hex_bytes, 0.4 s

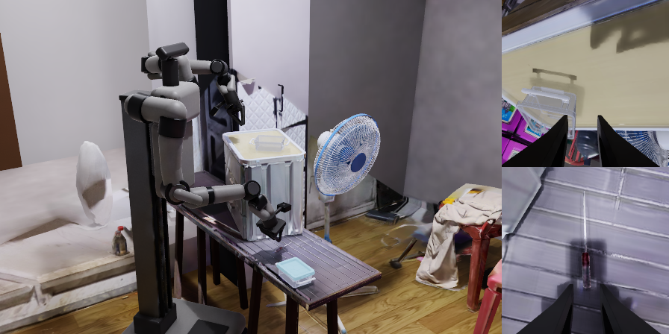R 100 932 1747, 28 90 33, 73 2 -68, 22. L -37 551 2049, 39 90 -20, 15 16 98, 25. Camera 993, 0 34 94, 100 0 0

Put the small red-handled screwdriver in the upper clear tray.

8097CF8107FF8097F4BC57F87F07E58087F77F9B6C
